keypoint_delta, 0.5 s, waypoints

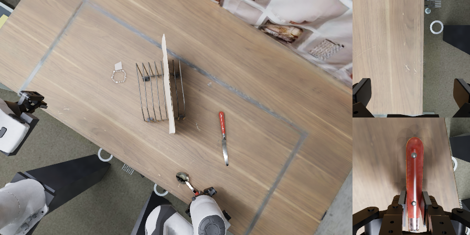R 92 960 -233, 0 100 0, -74 0 -67, 15. L -373 670 38, 2 100 1, -55 2 -84, 85. Camera 996, 1 100 7, 100 -1 0

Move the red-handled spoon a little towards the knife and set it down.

R534500560487500489512500507
